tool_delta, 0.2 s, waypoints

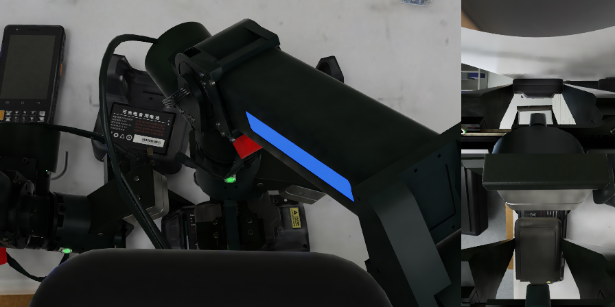R -12 787 383, -5 100 -3, -9 2 100, 55. L -51 834 385, 89 45 9, -10 -1 99, 68. Camera 849, 0 87 50, 100 0 0

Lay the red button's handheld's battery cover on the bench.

R463501489498507501460 L500500500500500500459
